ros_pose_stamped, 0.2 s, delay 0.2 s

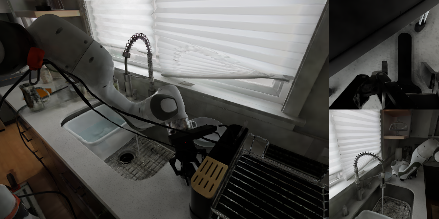R 478 -387 27, -27 -59 -76, -83 54 -12, 49. Camera 136 -553 543, 64 56 -52, 65 -76 -1
pose: {position: {x: 0.4776, y: -0.3872, z: 0.0265}, orientation: {x: 0.430, y: -0.833, z: 0.216, w: 0.274}}
gripper: {position: 0.0488}

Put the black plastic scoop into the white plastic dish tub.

pose: {position: {x: 0.4776, y: -0.3872, z: 0.0266}, orientation: {x: 0.430, y: -0.833, z: 0.216, w: 0.274}}
gripper: {position: 0.0052}
